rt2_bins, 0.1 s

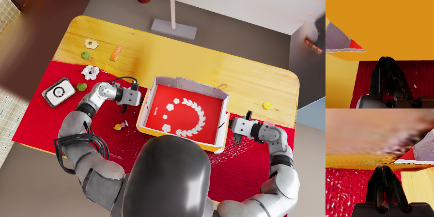R 304 -142 31, 17 77 -62, 96 1 28, 0. L 292 168 31, 22 -75 -62, -96 -5 -27, 0. Camera 57 20 787, 29 10 -95, 30 -95 -1

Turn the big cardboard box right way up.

0 128 125 128 128 128 128 255 128 131 128 127 128 128 255
